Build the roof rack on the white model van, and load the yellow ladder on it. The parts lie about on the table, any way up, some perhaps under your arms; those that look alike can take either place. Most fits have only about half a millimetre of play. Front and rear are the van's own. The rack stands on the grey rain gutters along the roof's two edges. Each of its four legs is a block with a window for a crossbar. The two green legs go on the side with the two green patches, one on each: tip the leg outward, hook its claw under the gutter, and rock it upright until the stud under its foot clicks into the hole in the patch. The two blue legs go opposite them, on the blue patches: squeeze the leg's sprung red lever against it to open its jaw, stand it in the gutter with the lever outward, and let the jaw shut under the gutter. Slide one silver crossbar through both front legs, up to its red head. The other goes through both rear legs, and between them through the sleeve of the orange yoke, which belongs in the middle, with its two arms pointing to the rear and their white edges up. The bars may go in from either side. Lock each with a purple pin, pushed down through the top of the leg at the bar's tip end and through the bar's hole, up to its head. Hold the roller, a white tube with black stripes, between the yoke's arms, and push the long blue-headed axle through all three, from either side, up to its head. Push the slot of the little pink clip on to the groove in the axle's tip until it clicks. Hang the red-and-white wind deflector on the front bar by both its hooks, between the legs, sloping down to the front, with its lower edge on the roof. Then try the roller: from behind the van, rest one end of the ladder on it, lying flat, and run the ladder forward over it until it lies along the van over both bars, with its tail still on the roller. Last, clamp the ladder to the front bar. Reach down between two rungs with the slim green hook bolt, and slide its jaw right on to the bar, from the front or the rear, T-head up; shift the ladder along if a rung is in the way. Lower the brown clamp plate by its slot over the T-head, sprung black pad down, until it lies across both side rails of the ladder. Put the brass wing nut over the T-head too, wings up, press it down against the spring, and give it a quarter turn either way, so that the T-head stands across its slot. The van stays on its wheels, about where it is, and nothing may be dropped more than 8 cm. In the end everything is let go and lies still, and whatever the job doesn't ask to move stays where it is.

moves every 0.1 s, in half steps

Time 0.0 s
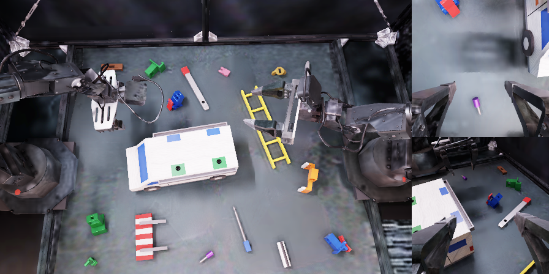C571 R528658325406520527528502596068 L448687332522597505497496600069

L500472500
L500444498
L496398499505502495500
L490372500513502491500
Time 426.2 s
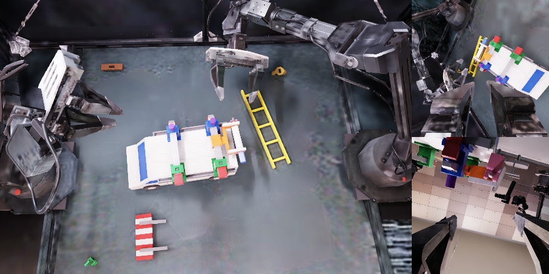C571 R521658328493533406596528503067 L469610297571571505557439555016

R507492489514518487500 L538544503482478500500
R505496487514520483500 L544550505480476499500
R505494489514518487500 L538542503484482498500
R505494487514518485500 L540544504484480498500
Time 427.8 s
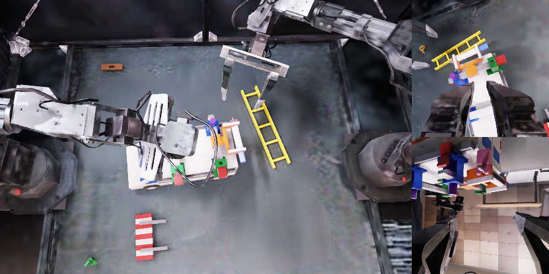C571 R523654324473560425595504469067 L498645297565575509513477596016

R505506489 L547538510481476495500
R502504492 L539528510484480496500
R501502494 L543524509483480494500
L550524508481478493500
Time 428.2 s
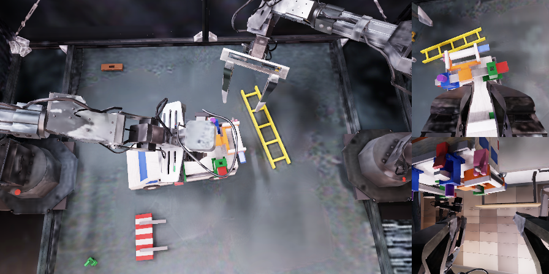C571 R523655323474561425595503469067 L503654297563577509502487599016

L545518509485480492500
L539510510489486493500
L537504509494490492500
L533502510496492493500
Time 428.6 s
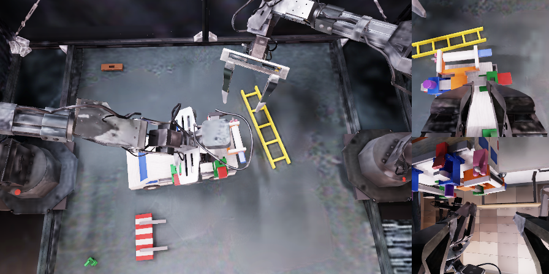C571 R523655322474561425595503469067 L509662298562578509491495600016

L529494507496494491500
L525490508498494493500
L520486509498494493500
L518484509499496494500
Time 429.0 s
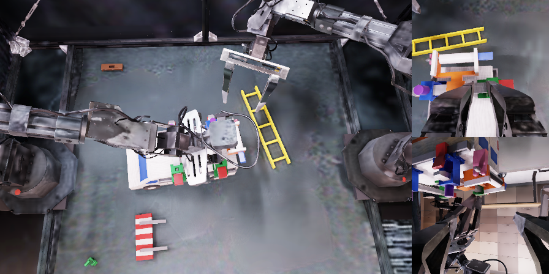C571 R523655322474561425595503469067 L512666298562578509487498599016

L517482508500498492500
L517482508500498492500
L517482508500498492500
L514486510499496494500
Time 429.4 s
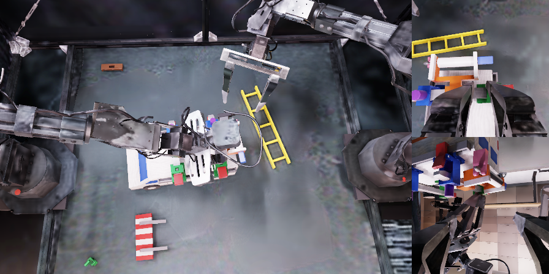C571 R523655322474561425595503469067 L514666298563577509486499599016

L513486507
L508486508
L504486509
L502486507
L502484507
L502486507
L502488507
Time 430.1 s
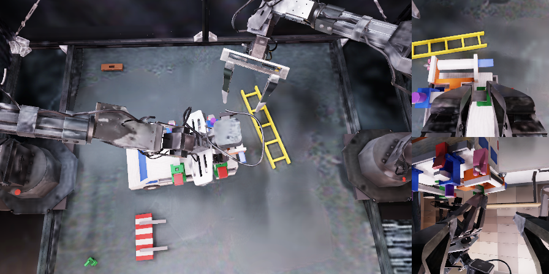C571 R523655322474561425595503469067 L515666298564577510485500599016

L502488507
L501486502
L502488500
L502488499
L502488499
